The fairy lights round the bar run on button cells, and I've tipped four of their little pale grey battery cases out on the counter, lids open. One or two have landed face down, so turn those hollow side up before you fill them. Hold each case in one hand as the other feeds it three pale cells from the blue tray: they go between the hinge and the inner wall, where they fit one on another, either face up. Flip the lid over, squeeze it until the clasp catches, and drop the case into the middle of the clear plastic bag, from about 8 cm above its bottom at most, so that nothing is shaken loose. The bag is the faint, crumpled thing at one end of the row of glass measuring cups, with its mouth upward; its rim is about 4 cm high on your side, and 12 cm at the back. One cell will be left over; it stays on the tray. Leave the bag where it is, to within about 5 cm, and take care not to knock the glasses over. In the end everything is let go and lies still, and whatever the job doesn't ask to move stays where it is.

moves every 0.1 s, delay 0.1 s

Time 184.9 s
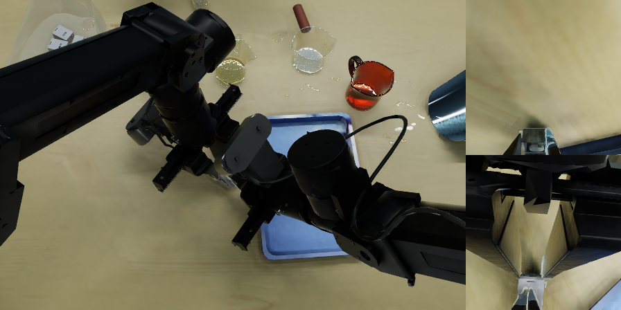C566 R510670320435561545556499583000 L507675322534591477557500583017

R496500504 L500502498
R498501503 L501502498500500501514
R498503503 L501502498500500501507
R499505503 L500501498
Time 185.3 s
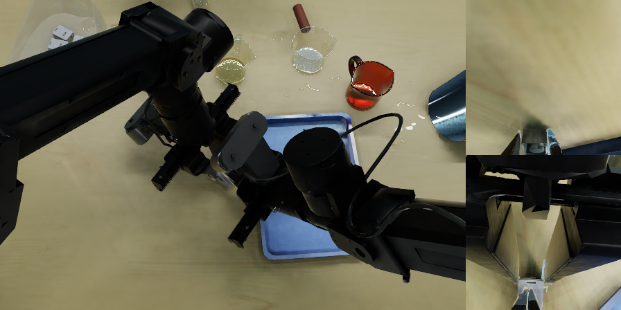C566 R509671321435562544556499583000 L508676321533591477557500582026

R499504502 L498501501
R500505501 L498501501
R501506500
R501506500 L498500501
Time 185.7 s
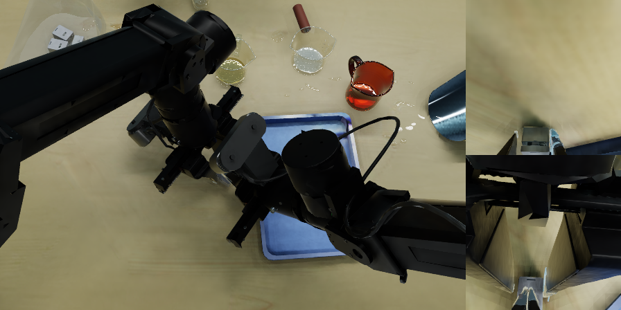C566 R509672321434560545556499583000 L508676322534591477557500582024

R502505499
R502505499
R502505499
R502505499
R502504499
R502504499
R502504499
R502504499
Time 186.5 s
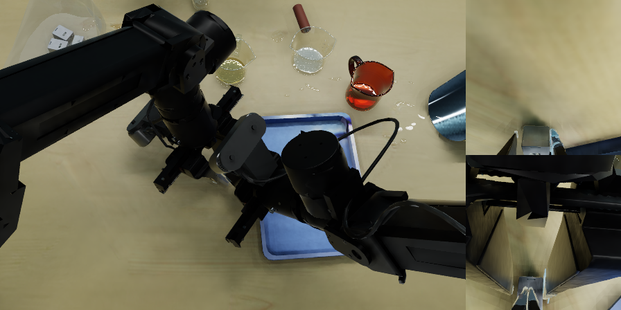C566 R508672321434559546556499583000 L508676322534591477557500582024

R502503499
R502503499
R502503498
R502503499
R501503498
R501503498
R501503499
R501503498
R501503499
R501502499
R501502499
R501502499
R501502499
R501502499
R501502499
R501502499
R501502499
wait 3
L500500500500500500485
L500500500500500500485
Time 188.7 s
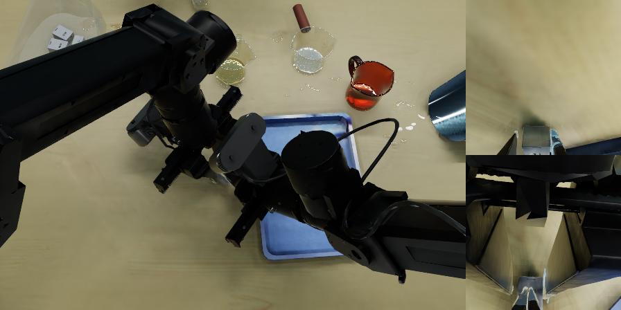C566 R508672321434559546556499583000 L508676322533591477557500582021

L500500499499500500492
L500500499499500500492
L500500499499500500492
R501496499
